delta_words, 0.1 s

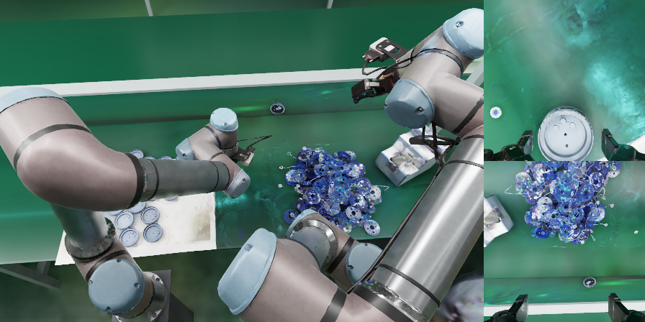R 335 535 555, -7 88 46, -100 -4 -8, 88. L -53 915 549, 0 100 0, -40 0 -91, 78. Camera 945, 0 83 56, 100 0 0

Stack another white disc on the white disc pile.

L left 40 up 23 away 19 ccw 6 close 1
